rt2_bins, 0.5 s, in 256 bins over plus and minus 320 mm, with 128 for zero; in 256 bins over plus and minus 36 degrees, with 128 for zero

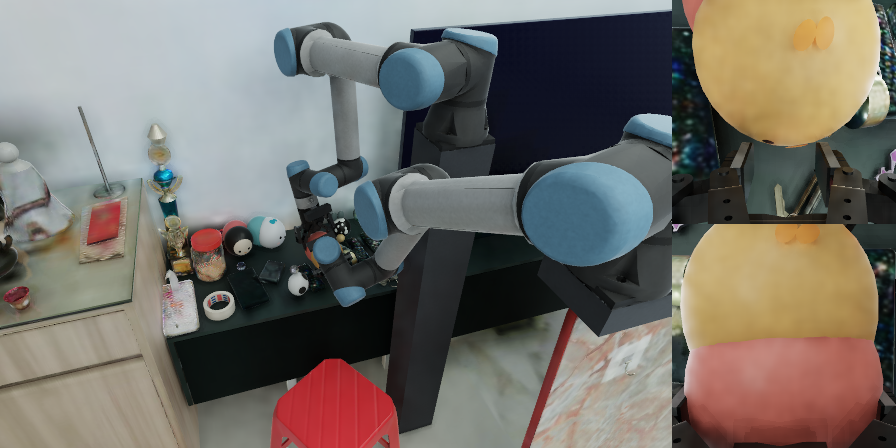R 261 -570 230, -16 24 -96, 95 29 -9, 85. L 242 -450 213, -25 -56 -79, -95 -3 31, 38. Camera 562 623 1212, -24 -77 -59, -96 29 0

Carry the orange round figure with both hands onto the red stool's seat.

0 128 128 136 128 128 128 1 128 128 136 128 128 128 142
